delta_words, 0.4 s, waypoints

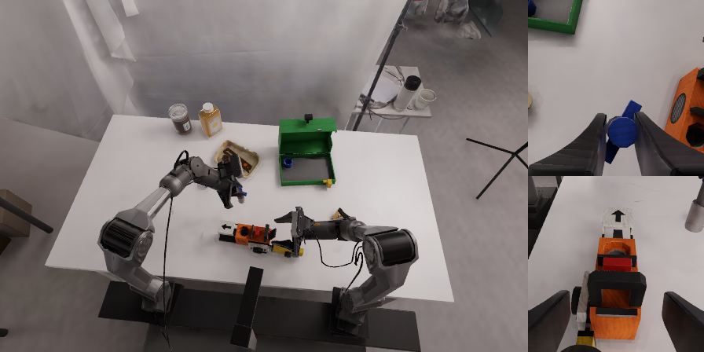R 50 941 346, -88 45 13, 14 -1 99, 69. L -79 883 469, 56 82 12, 21 0 -98, 19. Camera 1059, 0 86 51, 100 -1 0

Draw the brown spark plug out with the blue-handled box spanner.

R right 0 tipaway 0 L right 14 up 24 near 66 tipaway 1 cw 14 tipleft 1 close 19
